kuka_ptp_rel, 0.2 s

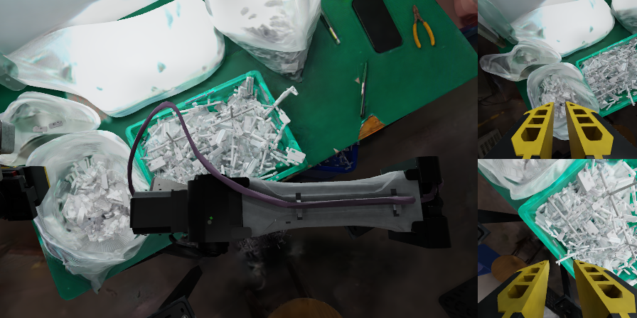R joints 64 114 109 -77 6 11, 197 47 161, 16 8 -98, 78 -62 8, 34. L joints -3 91 104 -76 11 20, 355 257 278, 43 -22 -88, -44 -90 1, 15. Camera 152 0 749, 15 -8 -99, -48 -88 0

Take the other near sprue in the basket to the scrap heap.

R: PTP_REL {A1 -0.97, A2 3.51, A3 5.11, A4 -1.77, A5 -0.37, A6 -1.53}
R: GRIP(34.1)
L: PTP_REL {A1 0.00, A2 0.00, A3 0.00, A4 0.00, A5 -0.09, A6 0.00}
L: GRIP(15.8)
